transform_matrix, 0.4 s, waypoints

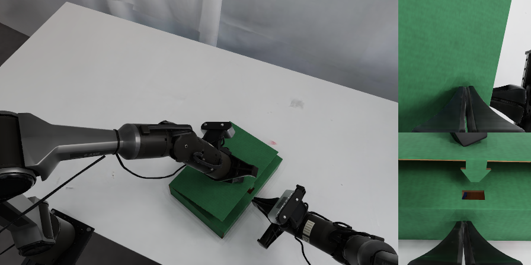R 260 -99 49, 23 81 -55, 96 -28 -1, 0. L 282 -35 108, 25 -55 -79, -2 -82 57, 0. Camera 26 -50 732, 45 20 -87, 41 -91 0
right matrix: 0.158 0.959 0.234 0.260 0.522 -0.282 0.805 -0.099 0.838 -0.006 -0.545 0.049; gripper: 0.000
left matrix: 0.968 -0.025 0.251 0.282 0.123 -0.824 -0.554 -0.035 0.221 0.567 -0.794 0.108; gripper: 0.000

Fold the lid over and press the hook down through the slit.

right matrix: 0.153 0.958 0.243 0.262 0.514 -0.287 0.808 -0.099 0.844 0.002 -0.536 0.052
left matrix: 0.968 -0.025 0.248 0.278 0.121 -0.823 -0.554 -0.046 0.218 0.567 -0.794 0.103
